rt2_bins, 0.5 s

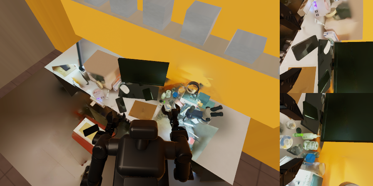R 476 -239 115, 94 13 -31, 14 -99 0, 108. L 385 230 96, 88 -10 -46, -9 -99 4, 108. Camera -182 -6 1334, 53 3 -85, 4 -100 -1

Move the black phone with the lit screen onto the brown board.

0 128 128 128 128 128 128 0 153 125 119 124 194 151 0
